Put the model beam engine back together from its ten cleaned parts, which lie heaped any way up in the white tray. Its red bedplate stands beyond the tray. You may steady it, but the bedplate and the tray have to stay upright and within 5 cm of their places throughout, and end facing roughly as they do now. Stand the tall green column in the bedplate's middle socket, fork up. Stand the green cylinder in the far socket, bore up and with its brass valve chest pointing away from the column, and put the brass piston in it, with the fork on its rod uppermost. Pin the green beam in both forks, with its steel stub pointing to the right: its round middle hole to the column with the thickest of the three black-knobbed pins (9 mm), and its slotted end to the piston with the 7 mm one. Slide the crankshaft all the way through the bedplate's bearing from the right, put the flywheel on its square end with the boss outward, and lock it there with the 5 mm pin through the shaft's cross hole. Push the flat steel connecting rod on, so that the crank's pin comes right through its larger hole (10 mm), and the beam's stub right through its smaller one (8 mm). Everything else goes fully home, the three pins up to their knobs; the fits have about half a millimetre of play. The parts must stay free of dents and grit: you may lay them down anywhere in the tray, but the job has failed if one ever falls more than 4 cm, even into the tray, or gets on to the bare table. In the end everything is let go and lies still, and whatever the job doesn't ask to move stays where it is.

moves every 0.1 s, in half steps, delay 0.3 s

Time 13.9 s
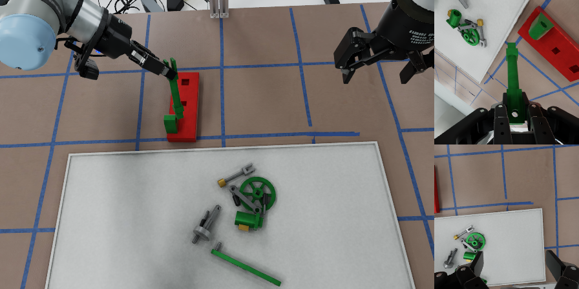C566 R559612325502600503600498495087 L469648358568573494461543582023

L499544533551546493490
L499540530545540494490
L500536524541534495490
L501530522534530495490
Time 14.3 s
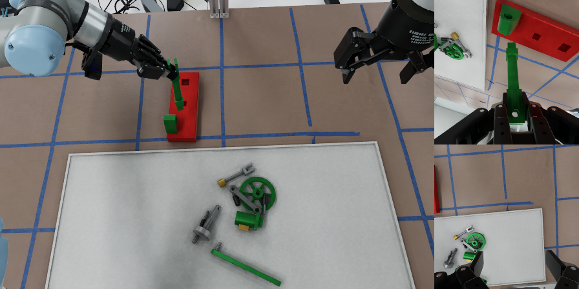C566 R559612325502600503600498495087 L469653362569572496483521596023

L500524517526524496490
L498520511519516496490
L499514508513510498490
L497508507507506500490
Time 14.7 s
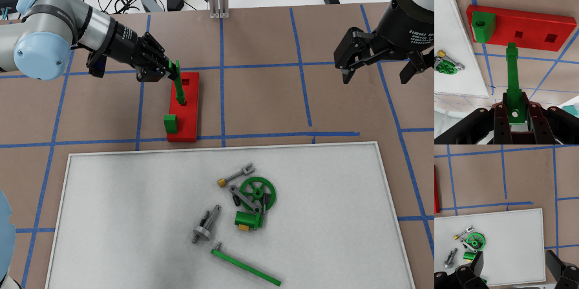C566 R559612325502600503600498495087 L469657365570571498498504600023

L500506503
L498506501
L498504501
hold
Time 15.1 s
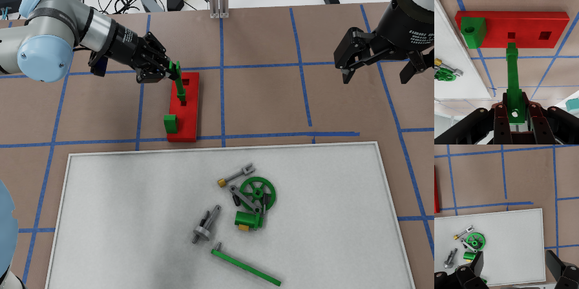C566 R559612325502600503600498495087 L469658366571571499502500600023

hold
hold
hold
hold
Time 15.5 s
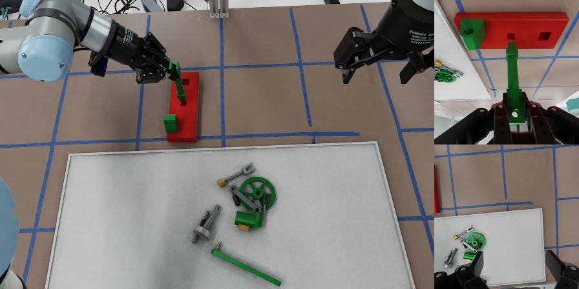C566 R559612325502600503600498495087 L469659366571571498502500600023

L500508500
L500516500
L500524500
L500528500
L499530498
L499524498
L499520498
L499518498
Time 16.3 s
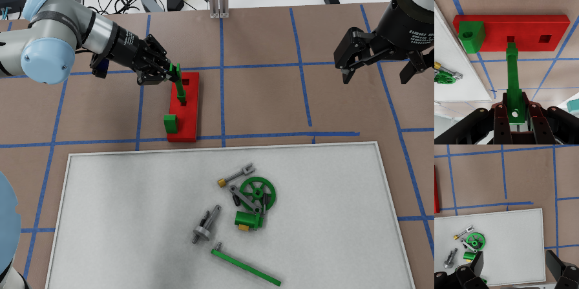C566 R559612325502600503600498495087 L469662366571571498502500600023

L500514500
L500512500
L500510500
L500508500
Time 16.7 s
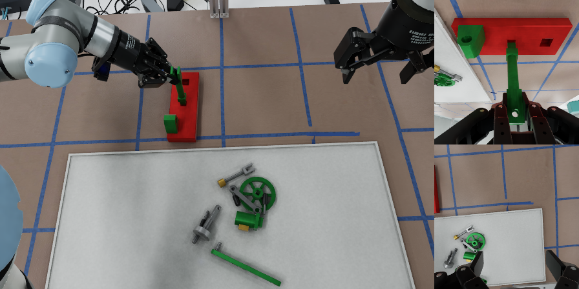C566 R559612325502600503600498495087 L469664366571571498502500600023

L500506500
L502506499
L500504497
L500504497
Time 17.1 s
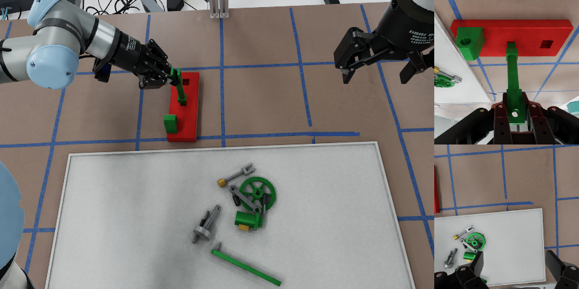C566 R559612325502600503600498495087 L469665366571571499502500600023

L499502498
hold
hold
L498500501
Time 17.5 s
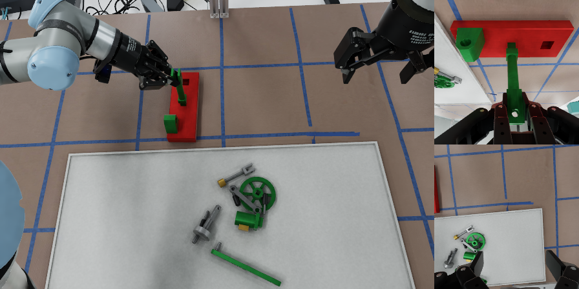C566 R559612325502600503600498495087 L469665366571571499502500600023

L500500500
hold
L500502500
hold
L500504500
L500504500
L500508500
L500510500
L500510500
L500510500
L500510500
L500510500
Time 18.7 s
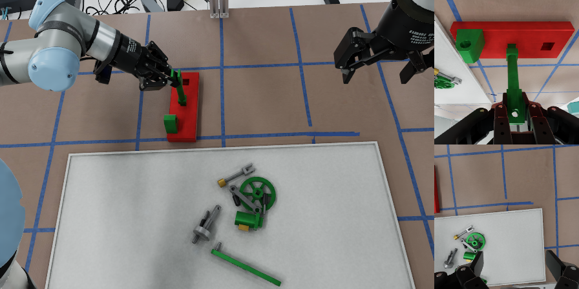C566 R559612325502600503600498495087 L469666366571571498502500600023

L500510500
L500510500
L500510500
L500510500
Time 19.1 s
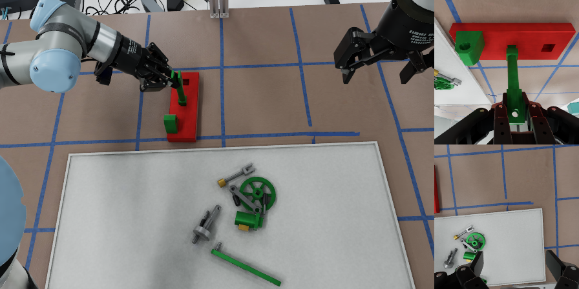C566 R559612325502600503600498495087 L469667366571571498502500600023

L500510500
L500510500
L500508500
L500508500
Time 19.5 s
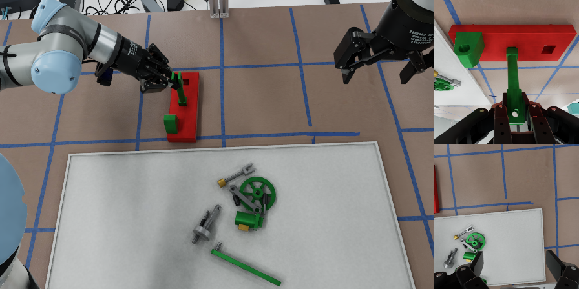C566 R559612325502600503600498495087 L469668366571571498502500600023

L500506500
L500504500
hold
hold
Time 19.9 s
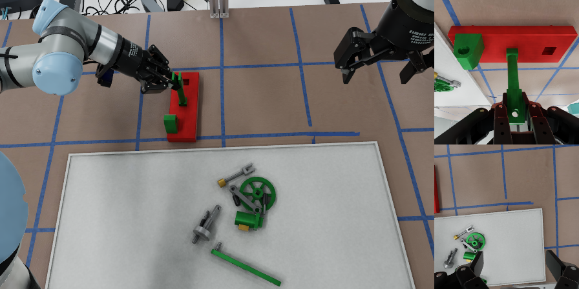C566 R559612325502600503600498495087 L469669366571571498502500600023

hold
L500502500501500502514
L500502500501500502514
L500500500501500502514
L500500500500500500514
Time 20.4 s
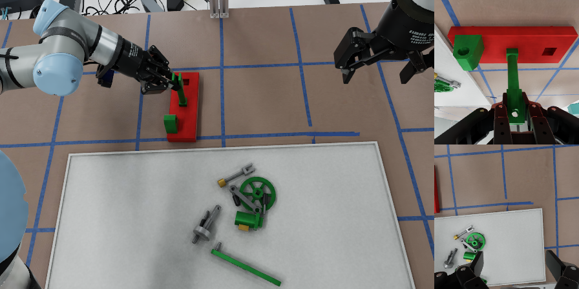C566 R559612325502600503600498495087 L469670366571571499502500600023

L502498499500500500511
hold
hold
hold
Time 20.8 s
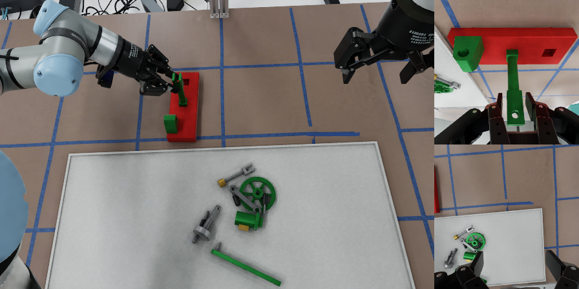C566 R559612325502600503600498495087 L469670366570571499502500600037

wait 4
L493494500
L487488502
L474468502
L461450504
L462422495
L468402486
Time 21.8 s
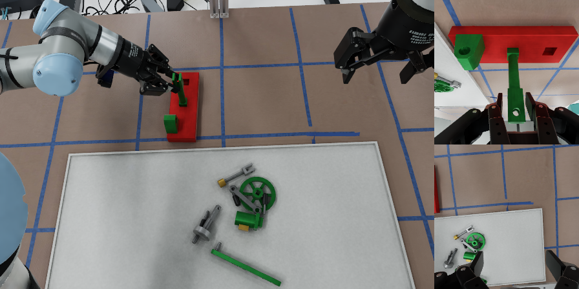C566 R559612325502600503600498495087 L468668366570571499502500600037

L489388464500502500500
L509380444499504498500
L514408451
L513438463
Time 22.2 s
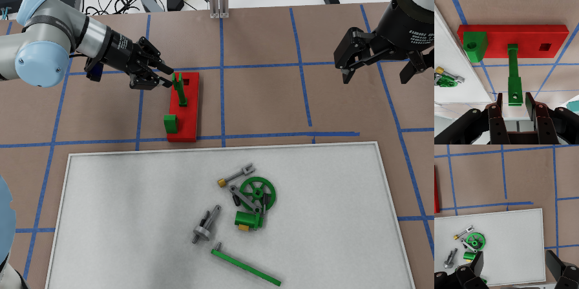C566 R559612325502600503600498495087 L465657364571571498502500600037

L511466477
L505484489
L502494496
hold
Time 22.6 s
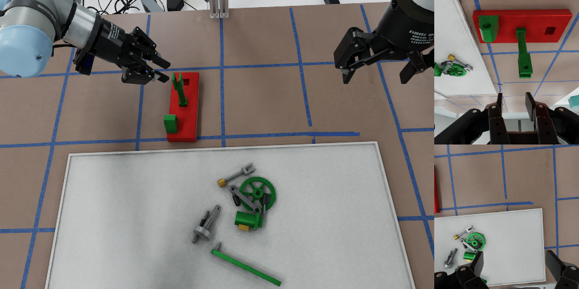C566 R559612325502600503600498495087 L466648359571570497504501600037

L498506504
L498508504
L498508504
L498508504
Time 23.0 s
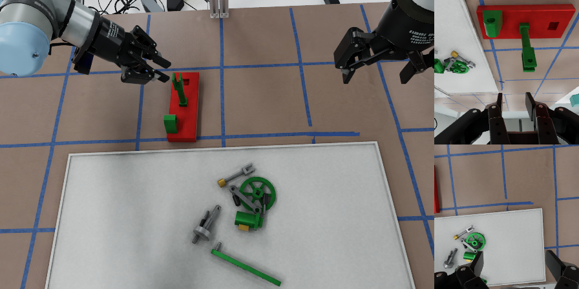C566 R559612325502600503600498495087 L467647358571570497504501600037

L498506504
L498504501
hold
hold
hold
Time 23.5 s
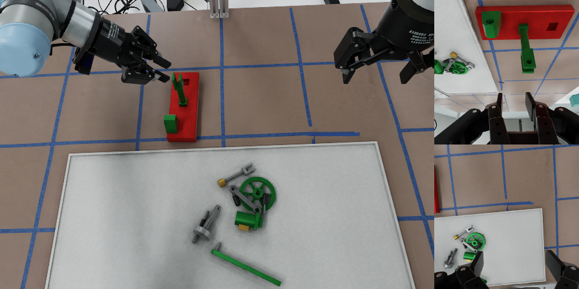C566 R559612325502600503600498495087 L467648359571570497504500600037

hold
L509506491
L529528469500504500500
L562560433500506500500
L597592385502512499500
L627622334502514499500
L606602357502512499500
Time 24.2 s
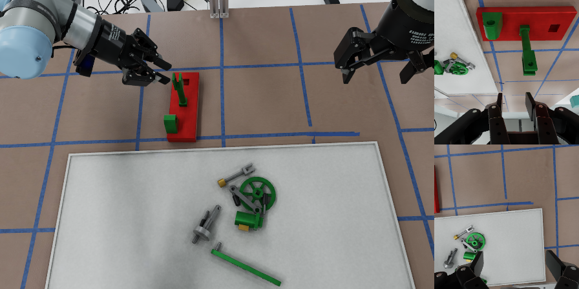C566 R559612325502600503600498495087 L469651355571570496505501600037

L617612320502514499500
L618618284502516499500
L595592321502514499500
L596596288502514499500
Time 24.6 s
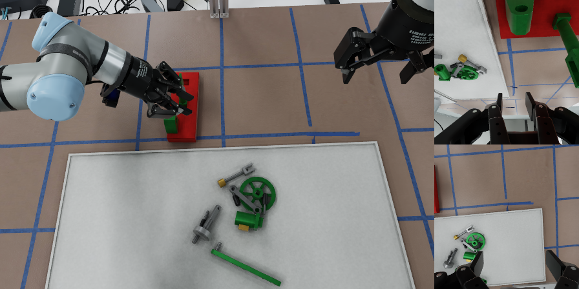C566 R559612325502600503600498495087 L481664340571570493509501600037

L589592271500514497500
L568570313500512497500
L560566306500512497500
L548554320500512497500
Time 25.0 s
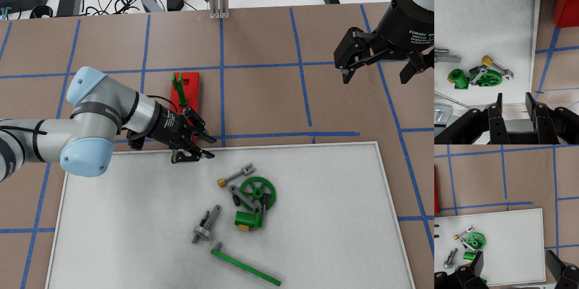C566 R559612325502600503600498495087 L494676316570570489515500599037

L537540350502510499500
L524526394502506499500
L515514435
L509506464
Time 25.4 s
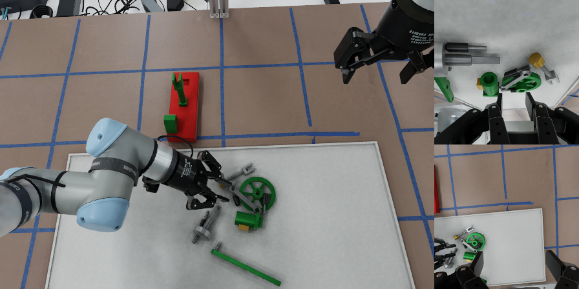C566 R559612325502600503600498495087 L501685291570569485520500598037

L506502484
L504500492
L502498496
hold
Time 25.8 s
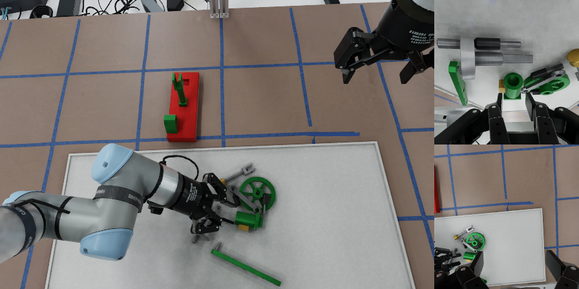C566 R559612325502600503600498495087 L502686285570569485521500598037

hold
hold
hold
hold
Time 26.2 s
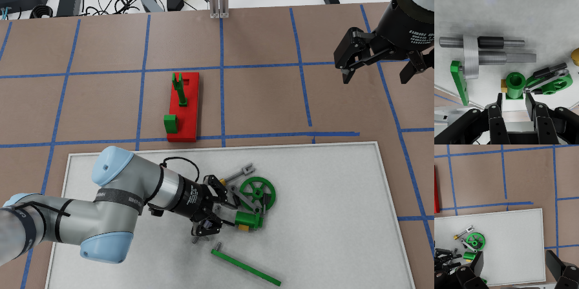C566 R559612325502600503600498495087 L502686284571569485521499598037

hold
L507506500500500500522
L512512499500500500522
L518518497500500500522
L518520497500500500522
L519522496500500500509
L518518497
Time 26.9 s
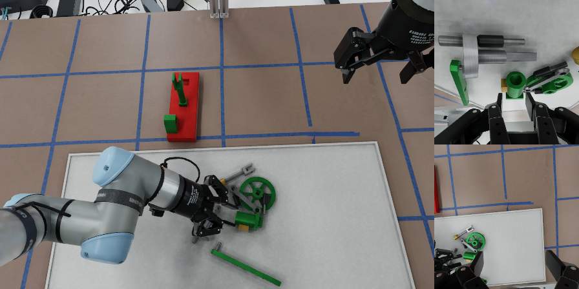C566 R559612325502600503600498495087 L503687284571569485522499598054

L515518497
L515516497
L513516498
L513514498
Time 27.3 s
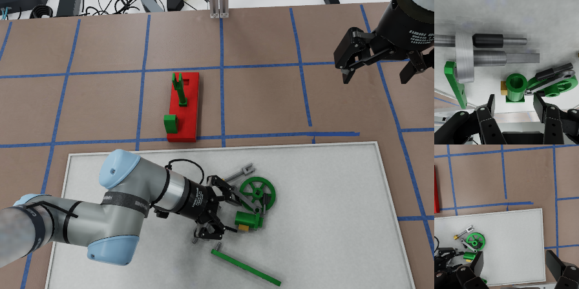C566 R559612325502600503600498495087 L505689284571569485522499598059

L512512499
L512512499
L509510499
L509510499
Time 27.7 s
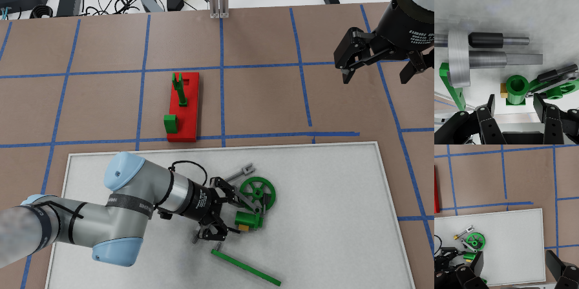C566 R559612325502600503600498495087 L507691283571569485522499598059

L509510499
L507508500
L507508500
L506508498
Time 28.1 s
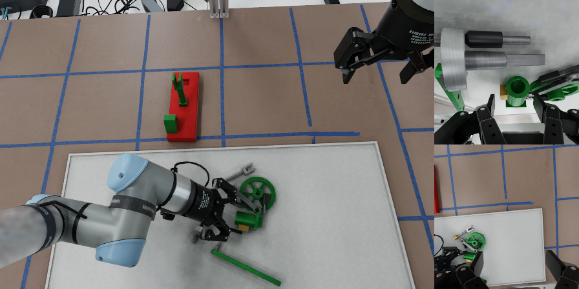C566 R559612325502600503600498495087 L508692283571569485522499598059

L506508498
L506508498
L506508498
L507508500
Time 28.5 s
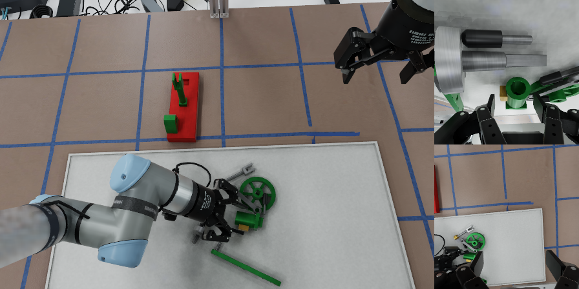C566 R559612325502600503600498495087 L509692283571569485522499598059

L507508500
L506508501
L504506499
L503504500
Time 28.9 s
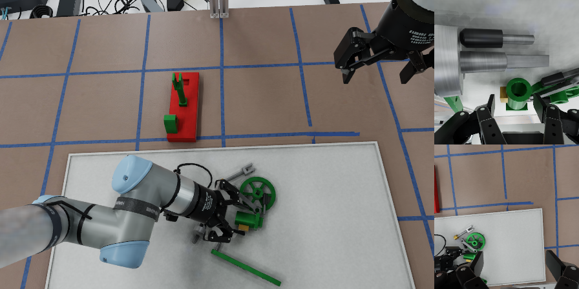C566 R559612325502600503600498495087 L510693283571569485522499598059

L503504500
hold
hold
hold
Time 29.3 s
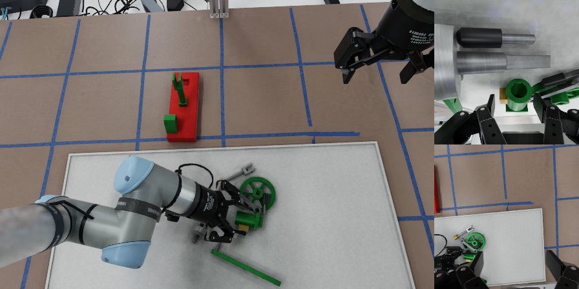C566 R559612325502600503600498495087 L510694283571569485522499598059

hold
hold
hold
hold
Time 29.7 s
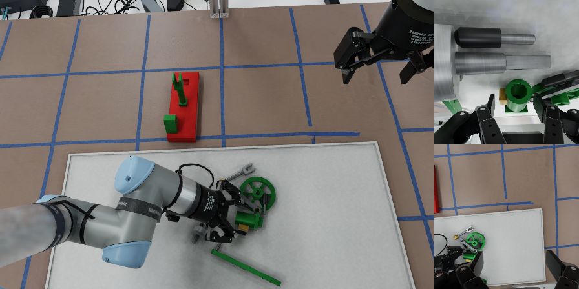C566 R559612325502600503600498495087 L510694283571569485522499598059

L499500498500500500460
L499500498500500500460
L499500498500500500460
hold
L500500500500500500460
L500500500500500500460
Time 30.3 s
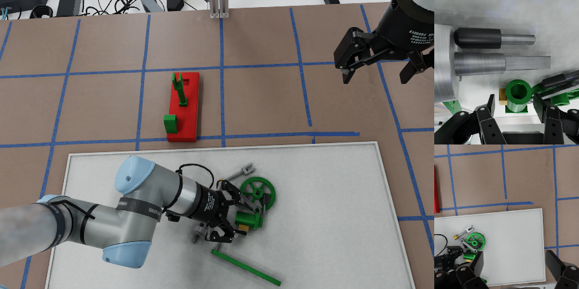C566 R559612325502600503600498495087 L510694283571569485522499598045

L500500500500500500460
L500500500500500500460
hold
hold
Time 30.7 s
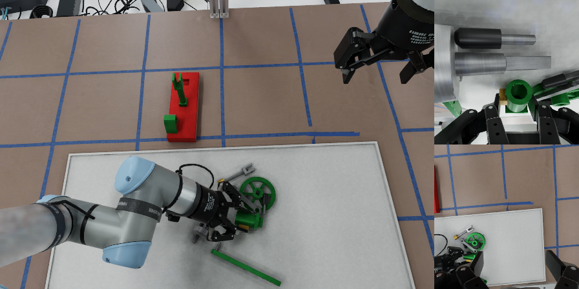C566 R559612325502600503600498495087 L510694283571569485522499598043

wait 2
L500490500
L500482500
L498460504
L497442507500502500490
L490424524506506498490
L484410539510510497490
L477400561516516498490
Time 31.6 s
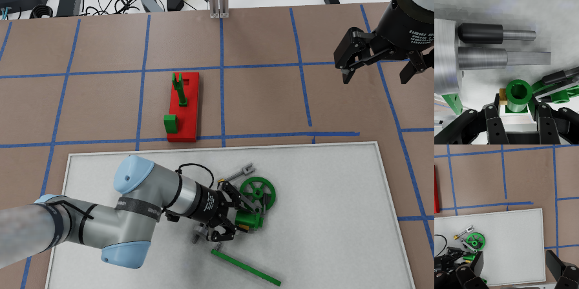C566 R559612325502600503600498495087 L510691283571569485522500598043

L470392578522520496490
L464386590525524497490
L460384598528526497490
L469410577491490504490
